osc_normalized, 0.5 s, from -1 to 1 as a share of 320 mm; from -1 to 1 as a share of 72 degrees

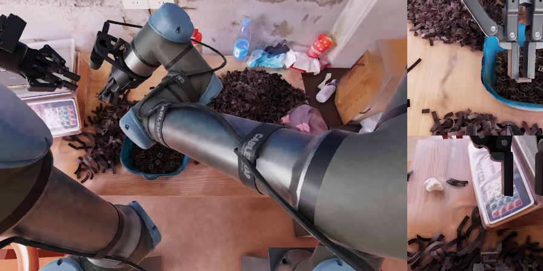R 446 264 233, -1 70 -71, 100 1 -1, 11. L 479 348 249, 1 -71 -71, -100 -1 0, 27. Camera 75 1 750, 44 -1 -90, 0 -100 1

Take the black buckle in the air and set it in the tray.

[0.000, 0.000, 0.000, 0.000, 0.000, 0.000, 1.00, -0.061, -0.079, 0.006, 0.000, 0.001, -0.003, 0.39]
